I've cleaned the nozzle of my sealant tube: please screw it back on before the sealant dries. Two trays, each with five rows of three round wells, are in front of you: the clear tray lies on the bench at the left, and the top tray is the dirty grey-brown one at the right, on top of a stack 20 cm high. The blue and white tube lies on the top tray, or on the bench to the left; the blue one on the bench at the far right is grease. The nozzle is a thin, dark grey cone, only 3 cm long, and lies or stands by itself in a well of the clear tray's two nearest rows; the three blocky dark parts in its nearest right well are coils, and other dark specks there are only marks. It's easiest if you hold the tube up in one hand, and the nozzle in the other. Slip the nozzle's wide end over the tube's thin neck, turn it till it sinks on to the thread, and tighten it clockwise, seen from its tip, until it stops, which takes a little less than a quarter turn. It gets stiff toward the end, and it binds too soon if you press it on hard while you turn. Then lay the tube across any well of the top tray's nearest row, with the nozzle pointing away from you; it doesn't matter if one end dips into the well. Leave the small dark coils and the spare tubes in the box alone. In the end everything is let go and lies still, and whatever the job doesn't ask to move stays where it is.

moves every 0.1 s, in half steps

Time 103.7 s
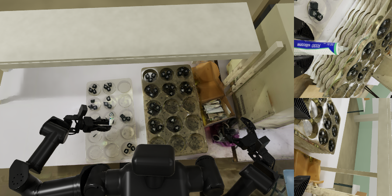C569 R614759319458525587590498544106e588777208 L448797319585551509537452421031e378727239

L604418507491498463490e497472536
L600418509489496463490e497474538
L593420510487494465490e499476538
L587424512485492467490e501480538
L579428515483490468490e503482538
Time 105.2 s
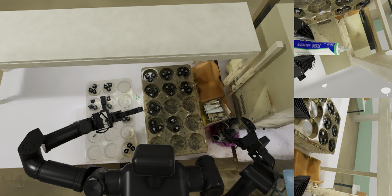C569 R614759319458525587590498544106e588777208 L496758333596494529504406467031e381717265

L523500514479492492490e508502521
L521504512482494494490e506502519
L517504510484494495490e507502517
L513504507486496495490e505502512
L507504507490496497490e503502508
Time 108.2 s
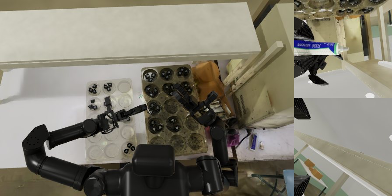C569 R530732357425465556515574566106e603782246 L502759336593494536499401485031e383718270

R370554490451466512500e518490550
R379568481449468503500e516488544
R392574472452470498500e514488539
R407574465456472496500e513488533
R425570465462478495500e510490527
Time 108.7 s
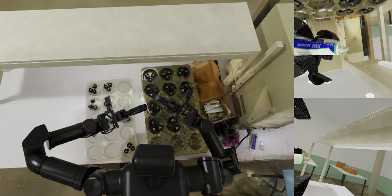C569 R503749351412486546500595530106e606780256 L502759336593494536499401485031e383718270

R445562469470482493500e508492521
R460548472478486494500e507492515
R477528484486492495500e505496511
R491512493494498497500e502498504
hold
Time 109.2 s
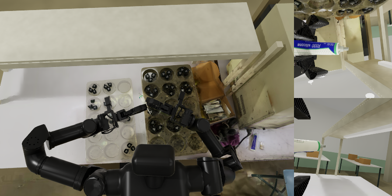C569 R496757347408495540502599517106e607778259 L502759336593494536499401485031e383718270

hold
hold
hold
R500498500500500500484
R500496502500500500484
R500496502500500500469
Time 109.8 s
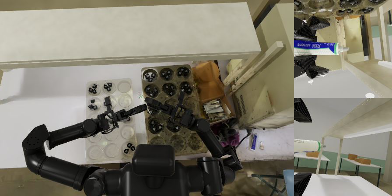C569 R496757347408495540502599517093e607778259 L502759336593494536499401485031e383718270

R500494502500500500475
R500494502500502500468
R498494502502502500478
R498496500502500500460
R500496500500500502460
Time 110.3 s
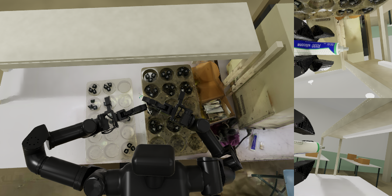C569 R496756347409495541502598517044e607778259 L502759336593494536499401485031e383718270

R500498500500500502460
R500498500500500500465
R500498500500500500476
R500498500500500500476
R500498500500500500476 L500502500500500500540
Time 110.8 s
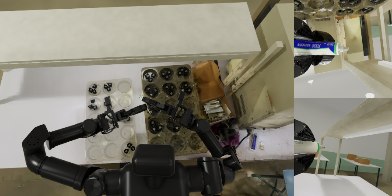C569 R496757347409495541502599517025e607778259 L502759336593494536499401485032e383718270

L500502500500500500540
L500500500500500500540
L502500498500500500540
L502500498500500500540
L502500498500502500530
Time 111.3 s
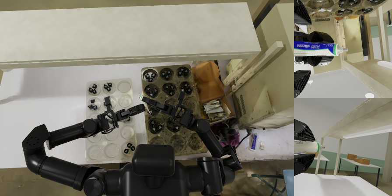C569 R496756347409495541502599517025e607778259 L502759336593494536499401485094e383718270

L500500498500502500517
L500500500500500500506
hold
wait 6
Le500500500
L500502498502502502500e500500500
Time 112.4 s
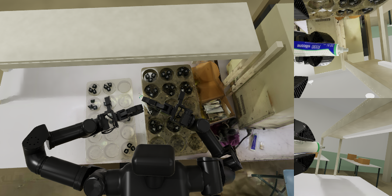C569 R496756347409495541502599517025e607778259 L502759336593494536500401485106e383718271

L500504496504502504500e500500500
L500506498508502505500e500500500
L500510496509502507500e500500502
L501514494511504509500e500498502
L501516494515506511500e502498502
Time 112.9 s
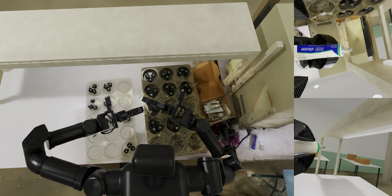C569 R496756347409495541502599517025e607778259 L502761335595497532505403477106e383718271

L500518496517506514500e502498502
L500520496519506516500e500498502
L499520494521506516500e500498502
L499522494523506516500e500498502
L497526494522508518500e502498502
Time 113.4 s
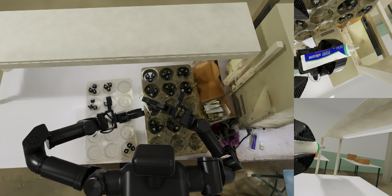C569 R496756347409495541502599517025e607778259 L502767333596505527516410459106e383717271

L497526494524510518500e502498504
L497528494528510519500e502498504
L496530496530510521500e502498504
L494530495530510521500e502496502
L492528497532510521500e502496502
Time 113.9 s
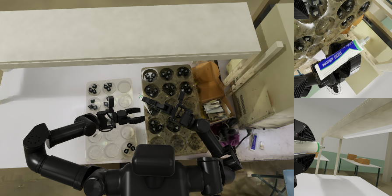C569 R496756347409495541502599517025e607778259 L501774331597516520526428435106e384717272

L490530495534512521500e502496502
L490530495536512521500e502496504
L490530497538514522500e502498504
L490530497538516522500e502498504
L490528499538514522500e502498504
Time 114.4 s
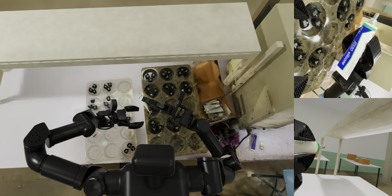C569 R496756347409495541502599517025e607778259 L499781329594529516527460412106e384716272

L490528497538516522500e502496504
L491528493540518520500e502496504
L488528495542520520500e502496504
L487528493540520520500e502496504
L487526493542522520500e502496504
